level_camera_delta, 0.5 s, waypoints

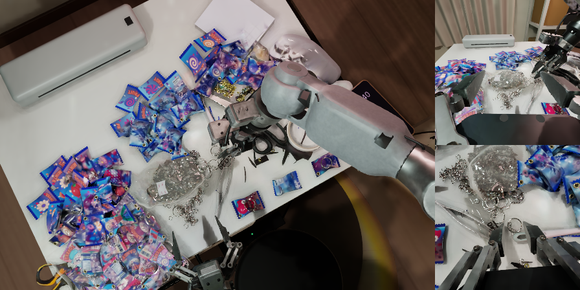R -1 1200 262, -43 88 -19, -41 0 91, 33. L -46 1067 79, -33 27 90, 94 -1 34, 88. Camera 1214, 0 98 22, 100 0 0

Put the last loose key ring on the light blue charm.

R499504502501500500483
